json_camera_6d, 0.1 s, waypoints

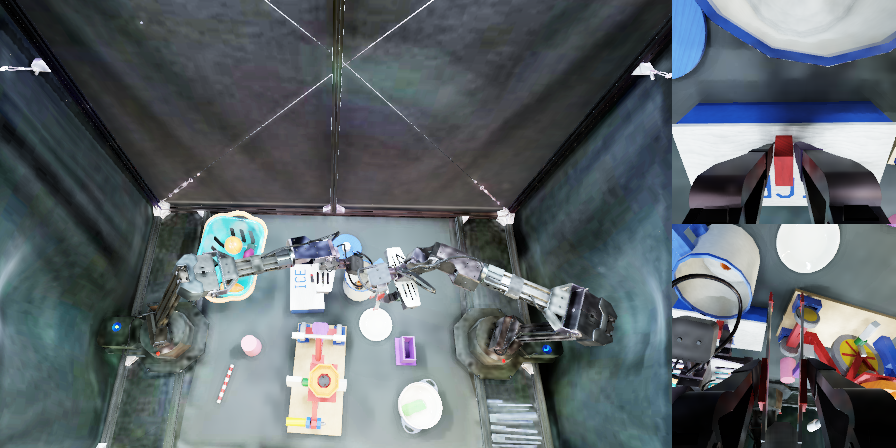R 114 173 1045, -49 48 73, 25 88 -41, 36. L -55 161 1236, -14 44 89, 3 90 -44, 14. Camera 1247, 2 -44 -90
{"right": {"position": [0.114, 0.173, 1.045], "rotation": [0.835, 0.023, 0.549, 0.247, 0.877, -0.412], "gripper": 0.036}, "left": {"position": [-0.055, 0.161, 1.236], "rotation": [0.990, 0.034, 0.135, 0.029, 0.898, -0.439], "gripper": 0.014}}

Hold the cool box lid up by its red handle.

{"right": {"position": [0.114, 0.173, 1.045], "rotation": [0.835, 0.023, 0.550, 0.248, 0.876, -0.413], "gripper": 0.032}, "left": {"position": [-0.065, 0.149, 1.204], "rotation": [0.982, -0.015, -0.186, -0.068, 0.900, -0.431], "gripper": 0.009}}
